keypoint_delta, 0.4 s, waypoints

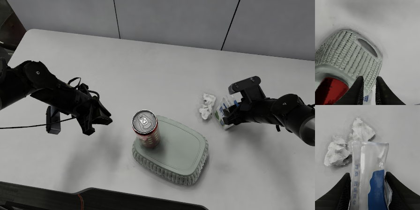R 225 628 333, -26 83 49, 90 2 44, 36. L -136 564 273, 54 84 3, -28 15 95, 13. Camera 710, 0 87 48, 100 0 0

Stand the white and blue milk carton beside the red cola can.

R500472500532499519467497487 L500500500501499496499501504
